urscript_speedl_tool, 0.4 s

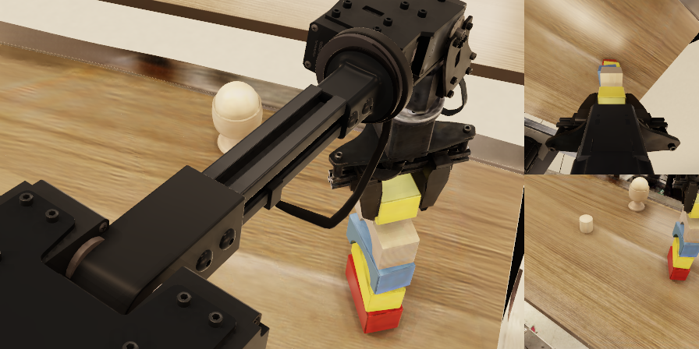R 96 443 331, 2 100 0, 97 -2 24, 30. Camera 589, 0 79 62, 100 0 0

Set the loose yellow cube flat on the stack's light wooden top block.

speedl(in_tool([0.000, 0.000, 0.010, 0.00, 0.01, 0.00]), a=5)
rq_move(32)
